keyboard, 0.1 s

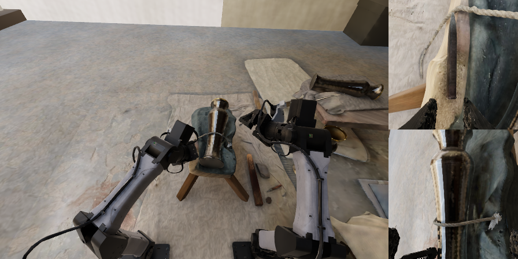R 201 464 448, -52 50 69, 67 74 -4, 93. L -18 587 409, 29 81 52, 91 -40 11, 25. Camera 870, 0 73 68, 100 0 0

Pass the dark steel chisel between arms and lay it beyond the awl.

L> d2 f4 w3 x1
